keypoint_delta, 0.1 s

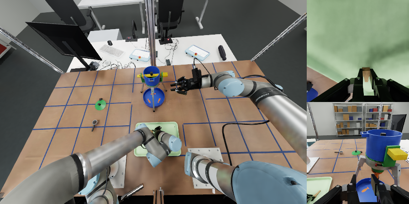R 101 504 332, -94 34 5, 5 0 100, 32. L -50 791 68, -45 85 27, -51 0 -86, 17. Camera 813, -5 91 41, 100 5 0

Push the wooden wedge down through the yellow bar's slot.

R500500500500500504500500495 L500495501508501513491501485
